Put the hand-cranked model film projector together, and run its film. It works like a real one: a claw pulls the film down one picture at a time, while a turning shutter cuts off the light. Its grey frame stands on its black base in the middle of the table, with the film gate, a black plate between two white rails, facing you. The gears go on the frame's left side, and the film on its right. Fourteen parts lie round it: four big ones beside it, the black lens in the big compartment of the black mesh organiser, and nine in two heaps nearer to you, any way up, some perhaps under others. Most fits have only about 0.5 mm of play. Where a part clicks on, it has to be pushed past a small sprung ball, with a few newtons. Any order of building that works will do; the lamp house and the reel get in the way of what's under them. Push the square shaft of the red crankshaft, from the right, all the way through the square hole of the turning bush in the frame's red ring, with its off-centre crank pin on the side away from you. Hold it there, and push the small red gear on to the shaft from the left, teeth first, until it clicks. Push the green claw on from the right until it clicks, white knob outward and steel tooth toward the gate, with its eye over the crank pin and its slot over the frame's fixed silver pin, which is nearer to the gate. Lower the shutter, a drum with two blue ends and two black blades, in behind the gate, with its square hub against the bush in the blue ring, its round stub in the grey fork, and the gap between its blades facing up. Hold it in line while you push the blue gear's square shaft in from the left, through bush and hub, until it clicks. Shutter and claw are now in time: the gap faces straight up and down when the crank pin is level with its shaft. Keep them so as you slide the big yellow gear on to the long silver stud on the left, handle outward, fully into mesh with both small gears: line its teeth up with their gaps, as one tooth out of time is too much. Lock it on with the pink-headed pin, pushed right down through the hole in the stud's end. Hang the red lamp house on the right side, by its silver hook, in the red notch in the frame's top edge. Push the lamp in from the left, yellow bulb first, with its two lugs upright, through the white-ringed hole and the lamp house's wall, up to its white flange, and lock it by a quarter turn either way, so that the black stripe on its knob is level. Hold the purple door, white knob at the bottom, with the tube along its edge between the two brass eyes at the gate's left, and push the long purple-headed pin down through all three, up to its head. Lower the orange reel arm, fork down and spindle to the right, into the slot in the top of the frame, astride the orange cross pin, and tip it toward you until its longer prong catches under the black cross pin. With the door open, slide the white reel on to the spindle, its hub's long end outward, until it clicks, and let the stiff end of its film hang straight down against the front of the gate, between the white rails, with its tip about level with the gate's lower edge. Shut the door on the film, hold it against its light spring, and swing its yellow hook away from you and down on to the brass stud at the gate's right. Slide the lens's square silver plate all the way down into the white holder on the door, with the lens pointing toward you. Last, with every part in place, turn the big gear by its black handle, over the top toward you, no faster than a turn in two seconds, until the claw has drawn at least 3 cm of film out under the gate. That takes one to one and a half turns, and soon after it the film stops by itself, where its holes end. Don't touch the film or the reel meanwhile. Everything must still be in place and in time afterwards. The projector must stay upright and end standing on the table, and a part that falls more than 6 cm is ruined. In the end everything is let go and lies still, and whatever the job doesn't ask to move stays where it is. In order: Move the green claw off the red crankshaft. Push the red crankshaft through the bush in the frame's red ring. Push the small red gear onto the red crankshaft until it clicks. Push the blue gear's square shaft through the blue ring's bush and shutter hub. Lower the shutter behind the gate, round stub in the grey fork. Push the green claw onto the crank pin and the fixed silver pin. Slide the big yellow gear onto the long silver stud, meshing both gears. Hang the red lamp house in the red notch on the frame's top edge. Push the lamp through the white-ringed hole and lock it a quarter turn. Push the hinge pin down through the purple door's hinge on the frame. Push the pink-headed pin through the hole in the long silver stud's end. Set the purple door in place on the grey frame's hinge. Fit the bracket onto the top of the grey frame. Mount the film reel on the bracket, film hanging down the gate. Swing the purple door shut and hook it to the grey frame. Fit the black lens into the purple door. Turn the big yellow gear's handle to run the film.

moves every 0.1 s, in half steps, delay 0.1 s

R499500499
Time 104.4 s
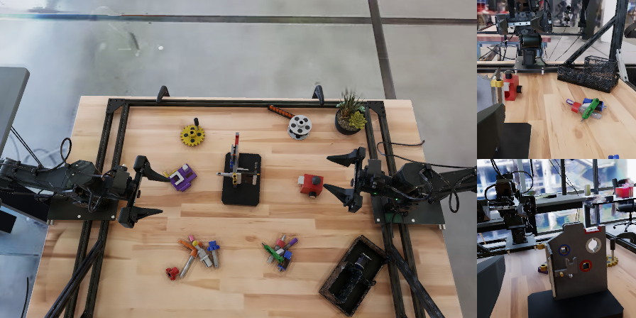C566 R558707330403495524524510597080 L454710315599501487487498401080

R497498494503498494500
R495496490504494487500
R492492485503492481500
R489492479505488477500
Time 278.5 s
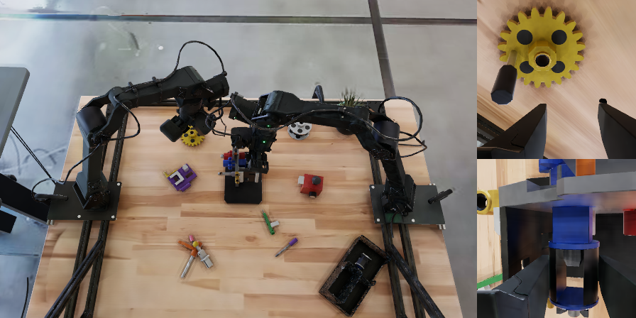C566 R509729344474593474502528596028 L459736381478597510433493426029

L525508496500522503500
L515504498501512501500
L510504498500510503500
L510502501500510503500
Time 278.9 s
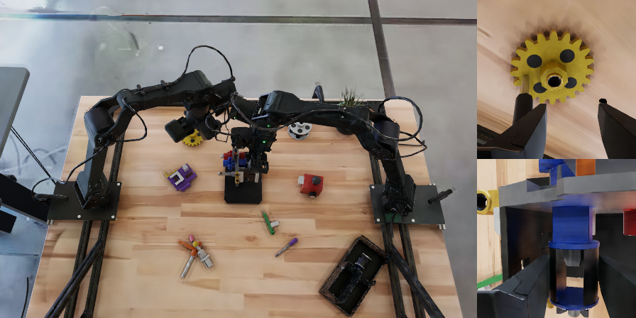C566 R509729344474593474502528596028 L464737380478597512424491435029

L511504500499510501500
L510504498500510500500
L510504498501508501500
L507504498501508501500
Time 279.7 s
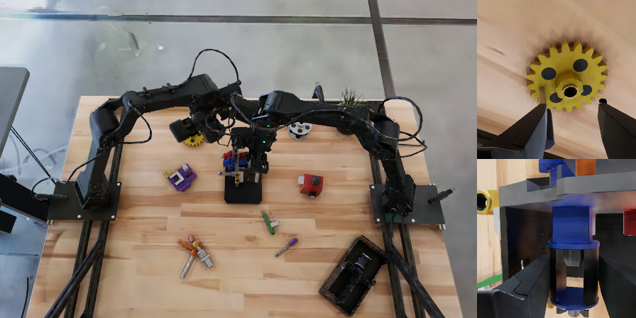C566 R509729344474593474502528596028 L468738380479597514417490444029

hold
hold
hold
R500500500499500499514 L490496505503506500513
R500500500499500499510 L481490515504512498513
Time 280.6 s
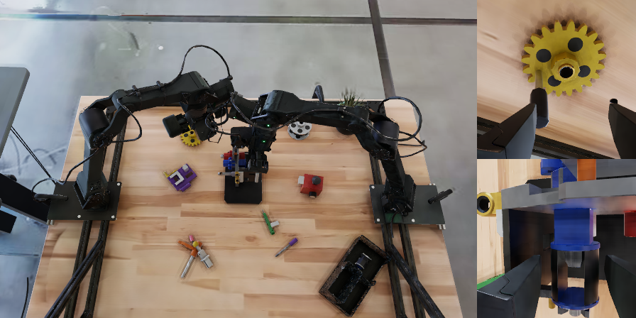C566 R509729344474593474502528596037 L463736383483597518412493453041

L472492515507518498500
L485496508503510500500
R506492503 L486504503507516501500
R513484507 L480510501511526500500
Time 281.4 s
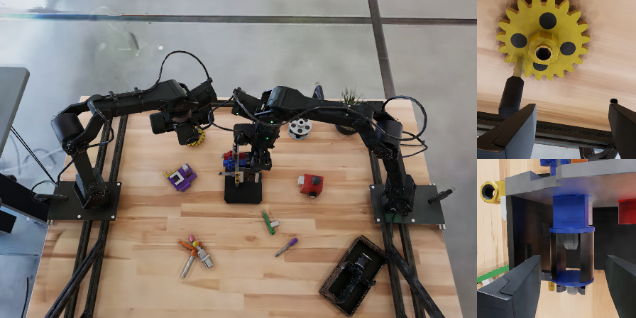C566 R512725345474593474502528596037 L456739384491595531403498477041

R521478501 L502524483507516501500
R520478502 L501522484507514501500
R517480494499506499500 L511520491506512500500
R518486489497512497500 L520518499504510498500
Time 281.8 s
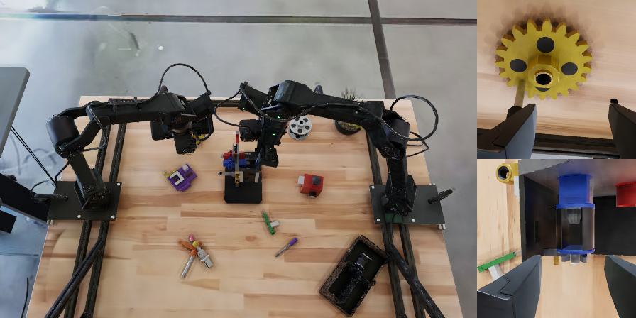C566 R515721346474593474503528596037 L457742381494594535401499487041

R518486487496514499500 L523518505506510500500
R517488491497512500500 L521518503504510501500
R509496487496520499500 L511510502
R502506483493528496500 L504502501
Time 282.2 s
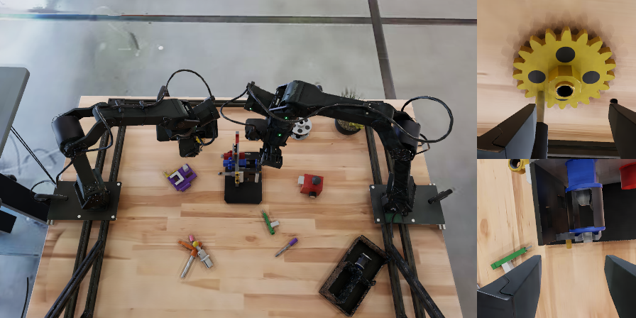C566 R518718343473593474512530595037 L461746381497593538400499493041

R499512480490536493500
R499512480488538495500
R501514479488540495500
R499514480490538496500
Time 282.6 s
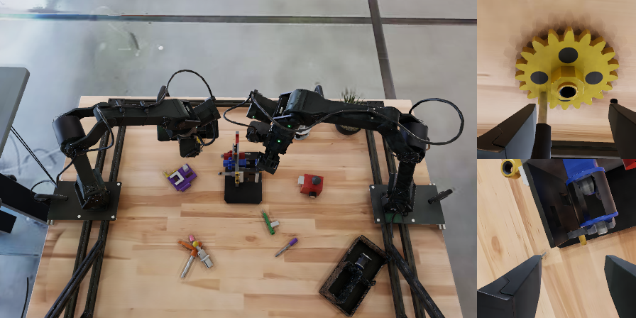C566 R518720340470592476536534587037 L461746381497593538400499494041

R501514479489538498500
R501514479486540498500
R501512479486538498500
R501514479487538496500
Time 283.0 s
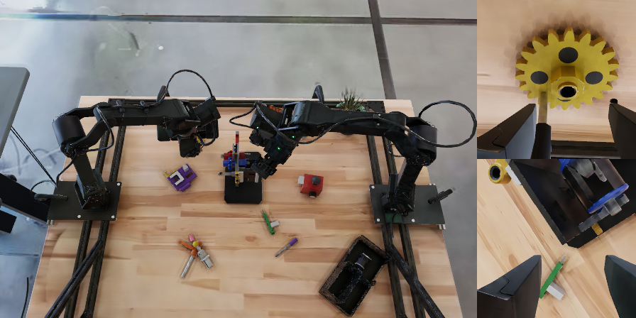C566 R519724335465591478561540568037 L461746381497592538400499494041

R502514480486538495500
R505514480484538496500
R503514479483538498500
R505514480486538498500
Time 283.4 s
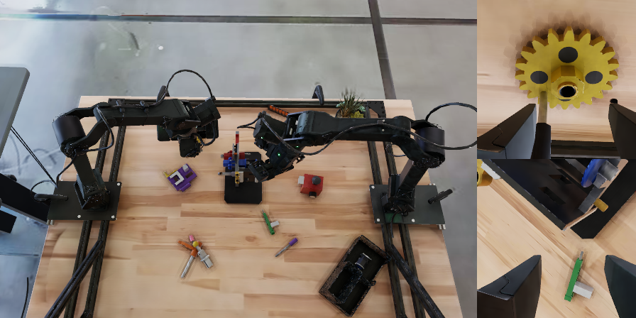C566 R519726331463590479576543549037 L461746381497592538400499494041

R506514479484538496500
R508514480483536498500
R508514480482536499500
R509516478483538498500
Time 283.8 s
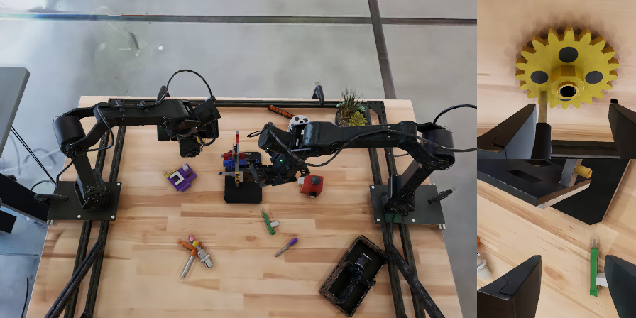C566 R521729327459589480586545523037 L461746381497592538400499494041

R509516478481536497500
R509514478480536498500
R509514481480536498500
R510516480480536498500
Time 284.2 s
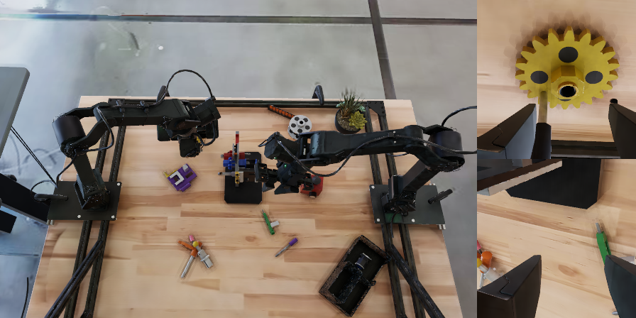C566 R522732323455587481589545495037 L461746381497592538400499494041

R512514481480536498500
R512514481479536499500
R512514481479536499500
R512514481477536498500
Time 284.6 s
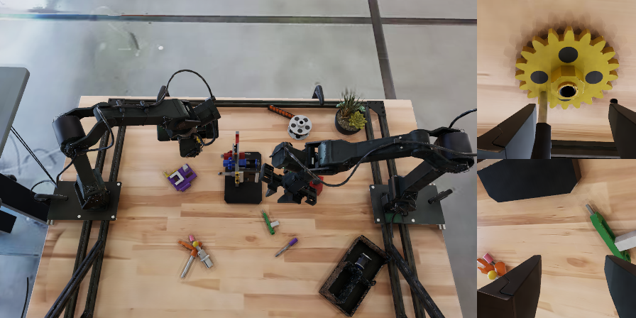C566 R525735319451585481585541467037 L461746381497592538400499494041

R515514481477534498500
R516514482477534498500
R516514482476534500500
R515514481476534500500
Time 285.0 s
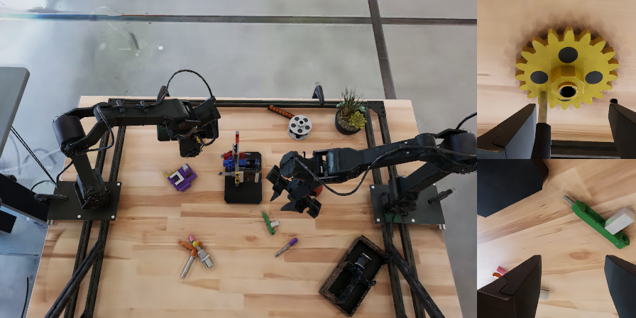C566 R528737315448583481574533442037 L461746381497592538400499494041

R516514482474534498500
R515512484476532500500
R509508490484518499500
R511508491486518498500
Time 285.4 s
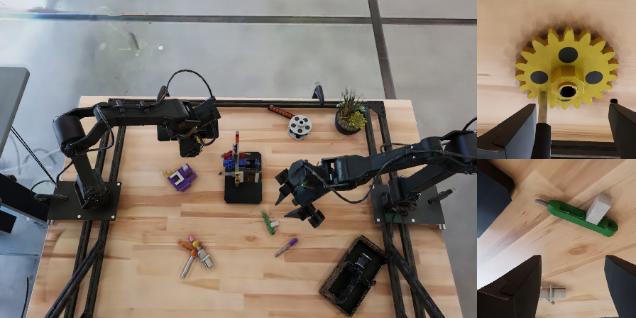C566 R531740312444580481557521421037 L461746381497592538400499494041

R511506491484520499500
R512510490484520499500
R510510493486518501500
R510510493487514499500
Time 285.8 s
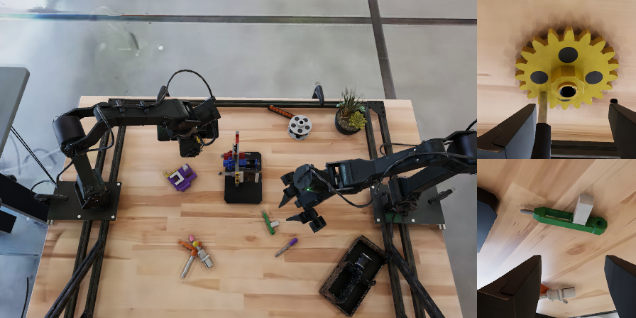C566 R533742310442579480548514414037 L461746381497592538400499494041

R510510493486516498500
R505508494490510499500
R503508497496506502500
R504510498
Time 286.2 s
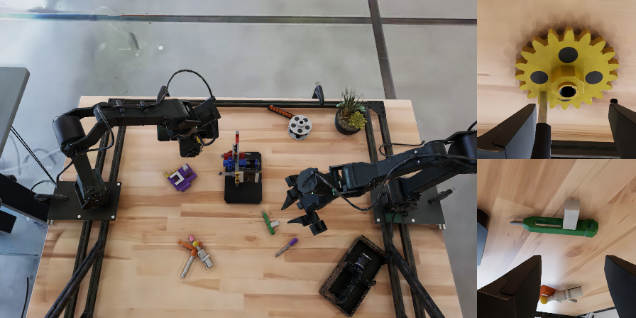C566 R534743309440578480540507409037 L461746381497592538400499494041

R504512498497502500500
R501510499496504499500
R501510499
R503510497497502500500
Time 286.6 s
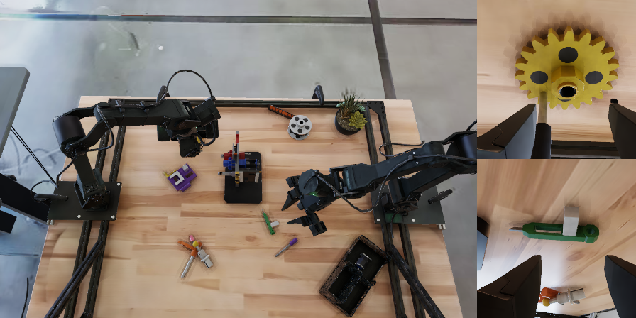C566 R535745309440577480537505407037 L461746381497592538400499494041

R504510498497502500500
R503510500
R501510499497504500500
R501510499
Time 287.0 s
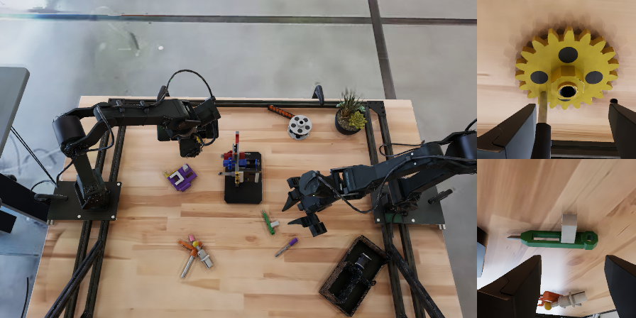C566 R535747309439577480536504407037 L461746381497592538400499494041

R501510499497504500500
R501510499
R501510499497502497500
R503506500
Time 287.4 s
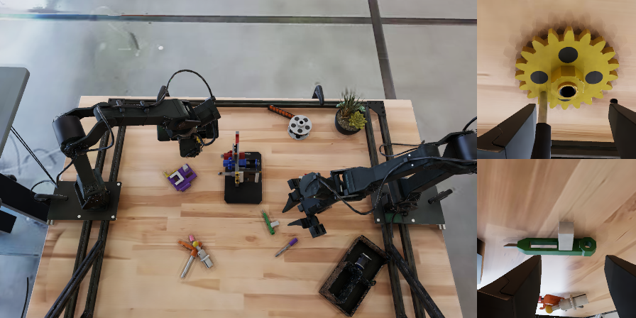C566 R535749309439577480535503406037 L461746381497592538400499494041

hold
hold
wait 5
R491506498500500497491 L500508503
R486514498500500494491 L499518507
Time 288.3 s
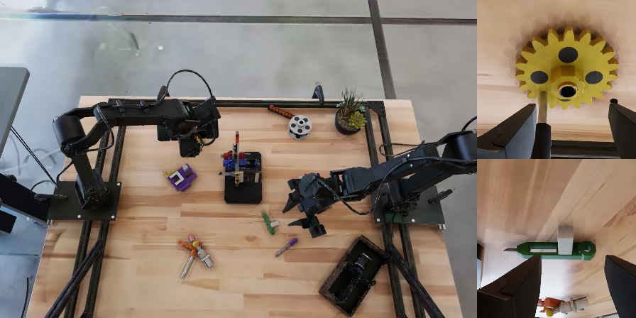C566 R536750309440577480534502406035 L461746381497592538400499494041

R483514498501500493494 L500520508
R484512496501500493500 L502518507
R490506496 L500510503
R491506498501498496500 L500510503
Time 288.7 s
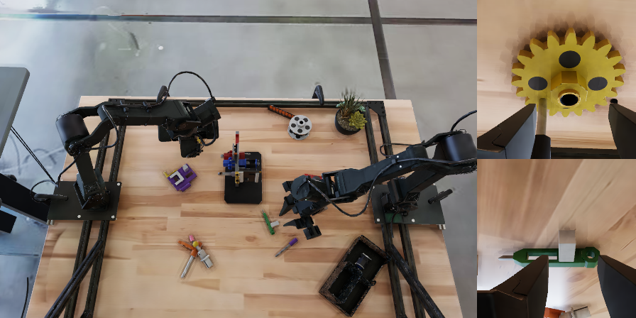C566 R533752308443580480535501406028 L461749383497592538400499494041

R491508498 L502512504501500499500
R489510498501500496500 L499514504
R492510500 L499510504
R490506499500500497500 L500508506
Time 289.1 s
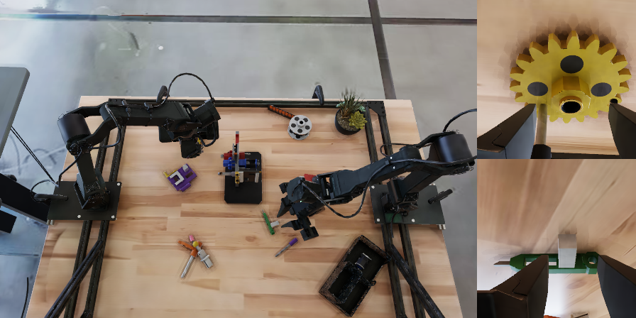C566 R531754307446582480535500406028 L461752384497592539400500493041

R493508499 L502510504
R491506498 L501510501
R494508500501500496500 L500508503
R493506499 L500508503
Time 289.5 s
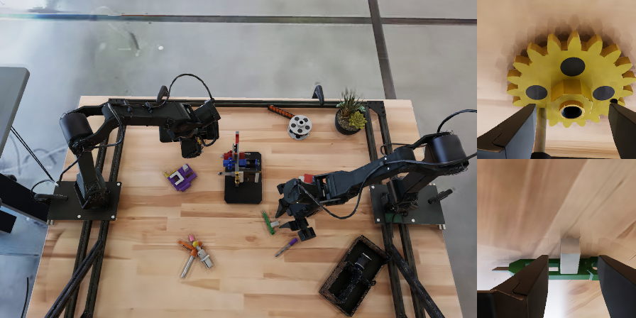C566 R530755307447582480535500406028 L461753384497592539400500493041

R493506499 L500508503
R494508500 L500508503
R493508499 L500508503
R494506497 L500508503
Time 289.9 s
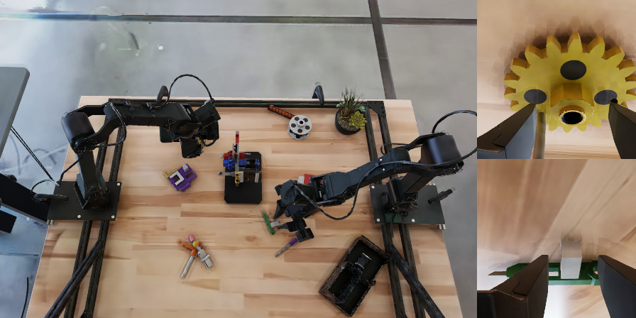C566 R529757307448583480535499406028 L461755385497592539400500493041

R494506497 L500508503
R494506497 L502508504
R494506500 L499508501
R497504500 L500504500
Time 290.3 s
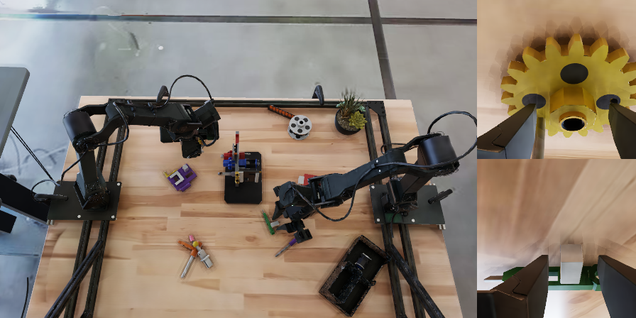C566 R528758306448583480535499406028 L461756386497592539400500493041

hold
hold
hold
R499500501500500500472 L501502499500500500460
R500500500500500500472 L501502499500500500460
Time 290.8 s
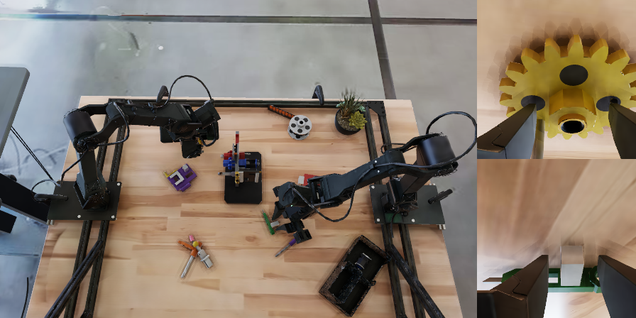C566 R528758306448583480535499406017 L461756386497592538400500493030

R500500500500500500483 L500500500500500500471
R500500500500500500489 L500500500500500500475
R500500500500500500489 L501498501501500499475
R500500500500500500489 L500500500500500500475
hold
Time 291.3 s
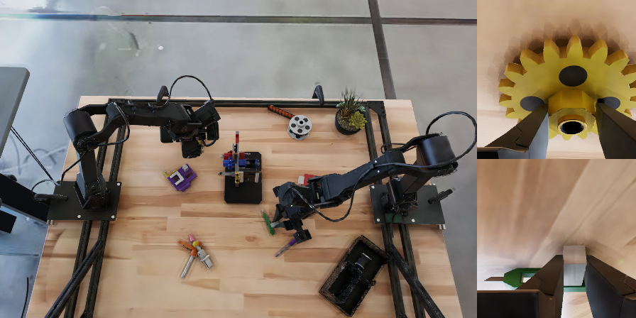C566 R528758306448583480535499406012 L461756386497592539400500493026

hold
R500488500 L500488500
R501476501 L500476500
R501468501 L500468500
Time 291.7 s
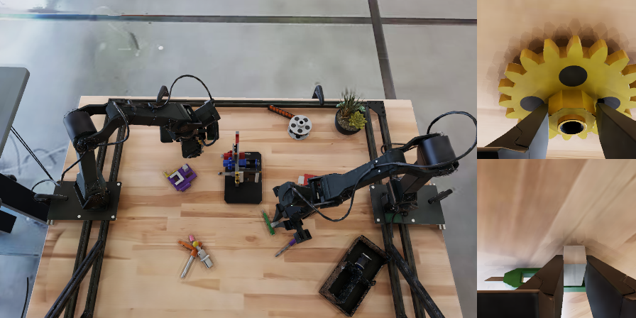C566 R528757306448583480535499406012 L461755386497592538400500493026

R500468500 L500468500
R500470500 L499468499
R501470499 L499468499
R501470499 L500468500
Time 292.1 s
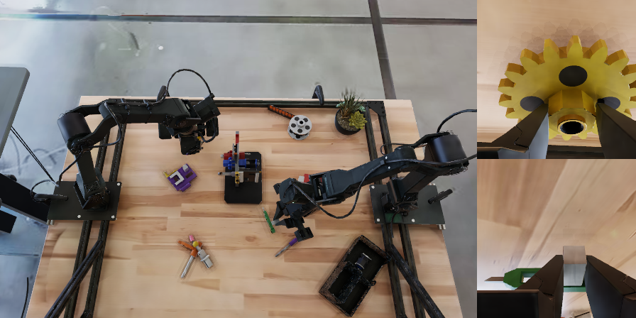C566 R528750306448583480535499406012 L461749385497592538400500493026

R501470499 L500470500
R500474500 L500476500
R500486500 L499488499
L500496500
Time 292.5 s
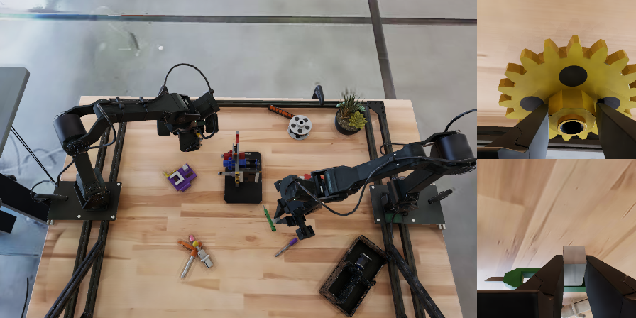C566 R528746306448583480535499406012 L461744386497592538400500493026

hold
hold
R501500499519474506490 L505498488500492489490
R501500499534448513490 L510498477499486477490
R500500500534448513490 L509498478499486477490
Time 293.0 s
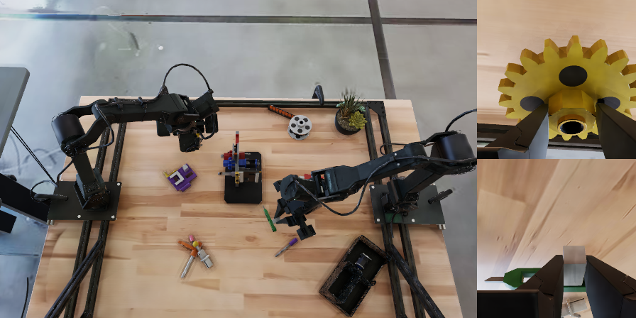C566 R528746306448583480545506411012 L461744384500592539401504491026

R500500500534448513490 L510498480498486479490
R499500499537442515490 L510498477496482478490
R499500499533448514490 L509498478496484480490
R500500500534448513490 L508496477496486478490
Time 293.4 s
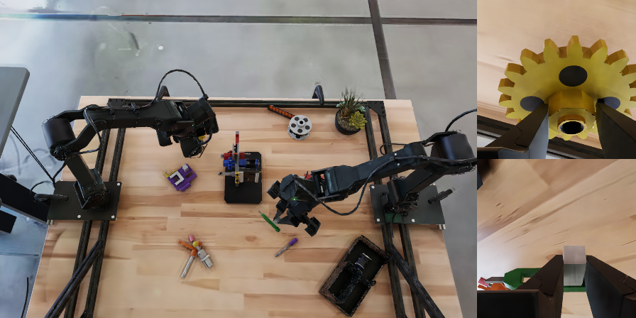C566 R528746306448583480576534445012 L464744379511592538405521477026

R501500501539444514490 L507498474495486476490
R500500500534448513490 L508498477496486480490
R500500500534448513490 L510496477495486479490
R499500499536444514490 L509496476493484478490
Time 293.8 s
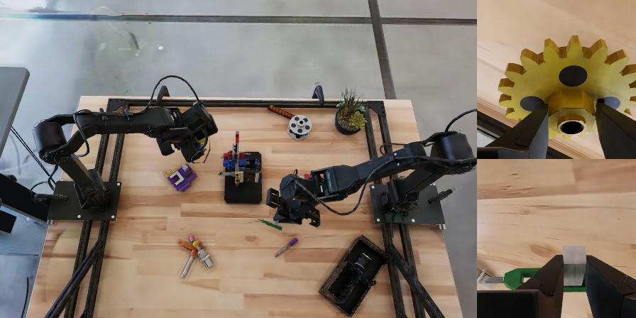C566 R528746306448583480585548478012 L465743375519591537410532469026

R500500500534448513490 L508498477492486479490
R499500501527468512490 L506498476492486479490
R496498502525482512490 L506496473492486476490
R494498500522488509490 L506496476492488479490
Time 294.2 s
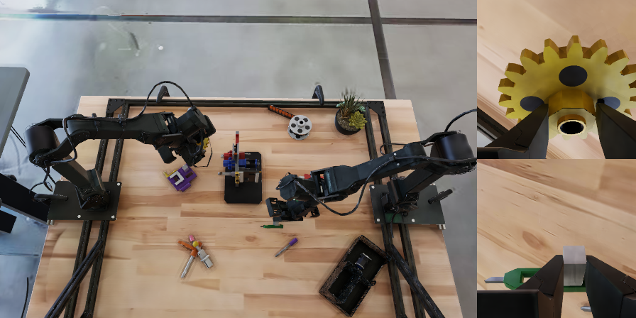C566 R528746306447583481582555514012 L467743371528589536419542459026

R494498503522488509490 L506498476489488479490
R493494505523486510490 L505498474488486478490
R496496502520488508490 L505498474489488479490
R496496502522488509490 L503498473489488479490
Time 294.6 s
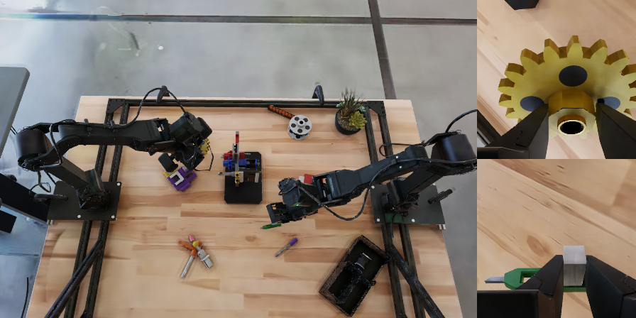C566 R526745307443582488576557531012 L468742365538586534431550448026

R496494502523488510490 L502498472488488478490
R496494502522490509490 L503498476488488481490
R496494502523490508490 L505496474485488481490
R497494500523488508490 L502496472484488479490
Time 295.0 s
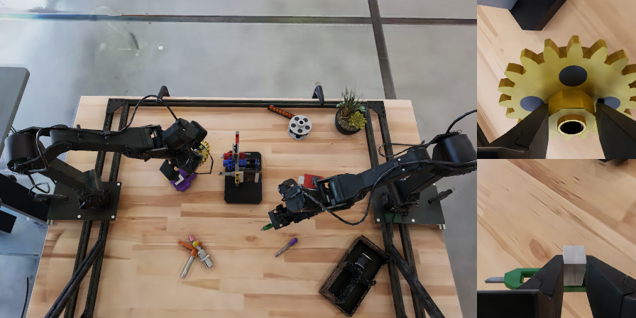C566 R525744307439579496570556545012 L469742360547583531443555438026

R496492502523490508490 L500496476485490481490
R496492502523488508490 L500498473485490481490
R496494502524488509490 L499498472484490479490
R499496501523490508490 L500498473485490481490
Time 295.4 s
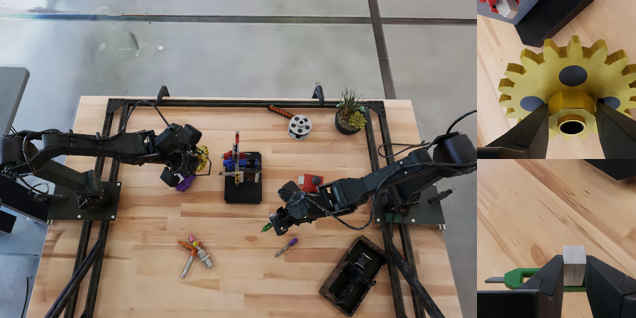C566 R524742308434575503561550561012 L469741354556578527458555428026

R497498500523490508490 L499496475484490482490
R497502500523490508490 L499498472482492481490
R497504500521490506490 L498498476484492482490
R499508501524492506490 L496498472481492482490
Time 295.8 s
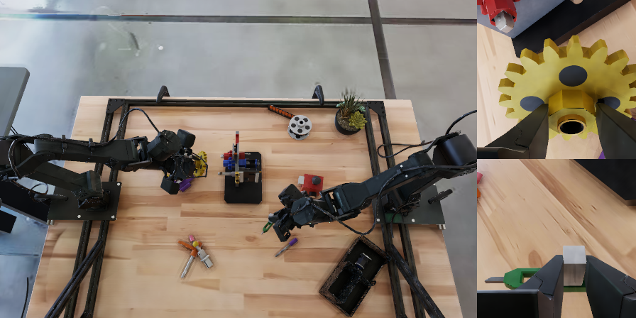C566 R524742307430571510553543573012 L469741349564573523470551419026

R499508501526492507490 L496496472479492481490
R500510500524492506490 L496496475480492484490
R501512501526492505490 L497498473480494484490
R501514501527490506490 L496496472477494481490
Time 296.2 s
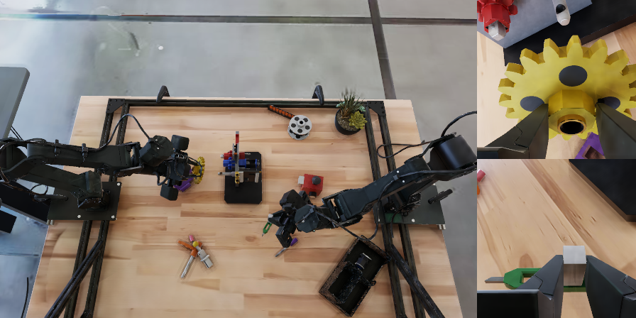C566 R523744308426565517547533582012 L468740344571568518481543412026

R501512501523492505490 L496498475480494484490
R504512501526492505490 L502498477477494484490
R509512502533492506490 L506500479471494481490
R514514502538492505490 L515502487468494479490
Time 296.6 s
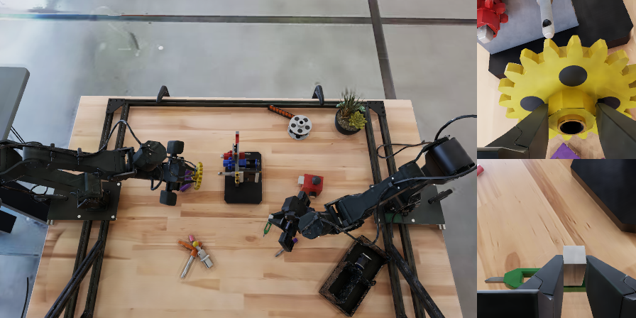C566 R524746308422558524540518590012 L469740340578561511490529405026

R516512504538492505490 L521500492468496479490
R510506504523496505490 L513502498481498488490
R506510503511498502490 L511502502484498491490
R503516500507498501490 L513504504484498491490
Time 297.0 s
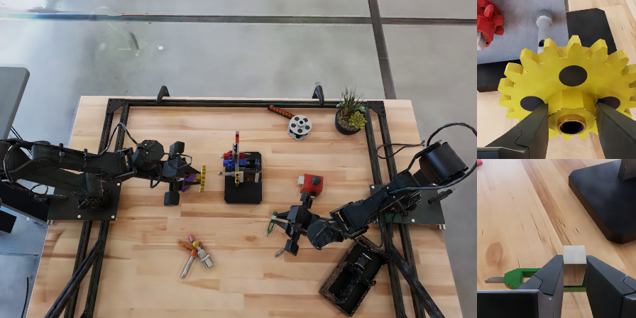C566 R526747309419550530536502593012 L472741339584554504495514401026

R504518501507498501490 L516504506483498489490
R503514500506498500490 L513502504484500491490
R503514500 L512502505487500493490
R500512500 L509502505487500493490
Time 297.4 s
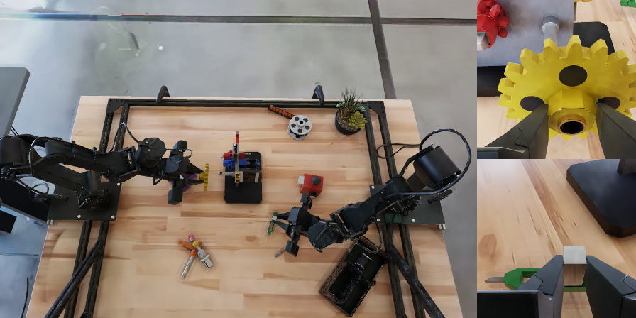C566 R527750309419549531535500594012 L475741340587549499497503400026

R500512500 L507502507488500492490
R500512500 L506502505490500493490
R501512501 L506502505491500495490
R503510500 L507502504491500495490
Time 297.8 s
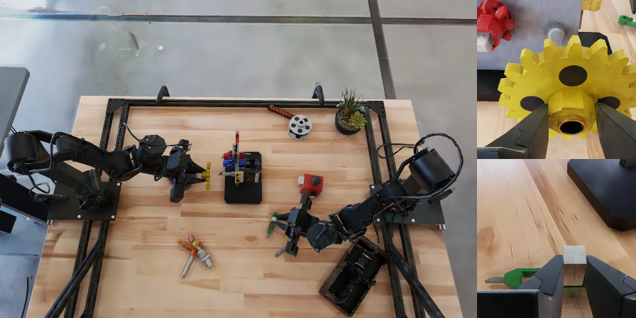C566 R527752309419549531535500594012 L476741341590544496498496400026

R501508501 L504502504493500496490
R500504500 L504500504493500496490
L506502503493500496490
L509502502493500496490
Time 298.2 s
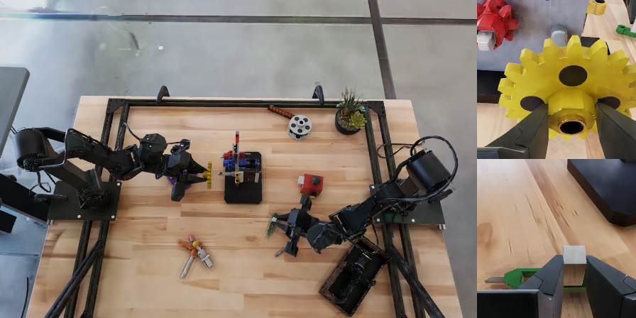C566 R527753309418549531535500594012 L477741342591542495498491400026

L510500504493500496490
L510500504496500496490
L510500504494500495490
L510500504493500496490
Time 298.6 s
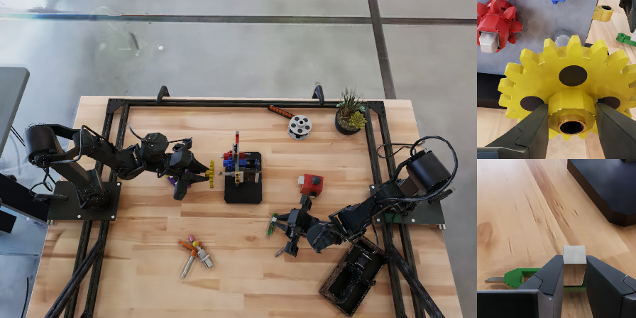C566 R527753309419549531535499594012 L479742342592539493498487401026

L506500503
hold
hold
hold
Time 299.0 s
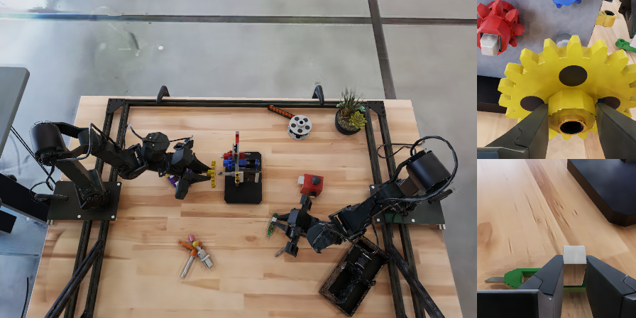C566 R527753309419549531535499594012 L480742343592538492498484401026

hold
R500500500501500501517
R500500500501500501517
R500500500500500500514
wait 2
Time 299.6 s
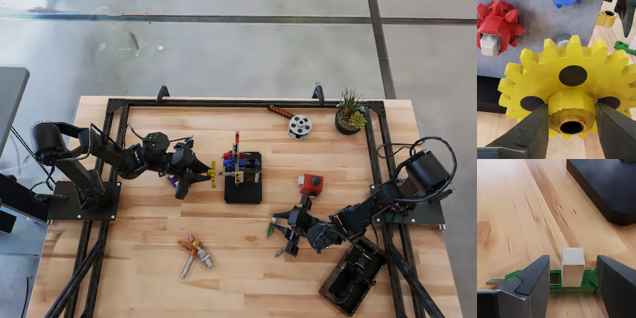C566 R527753309419549531535499594027 L480742343592538492498484401026

hold
hold
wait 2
R511496497
R521490492
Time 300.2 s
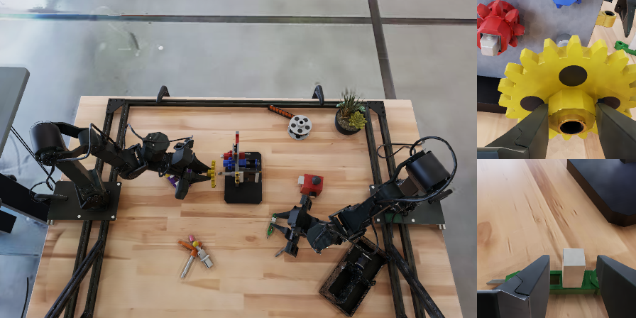C566 R527753309418549531535499594027 L480742343592538492498484401026

R517492494
R517494494500500497500
R521490492501500496500
R522488491501500493500
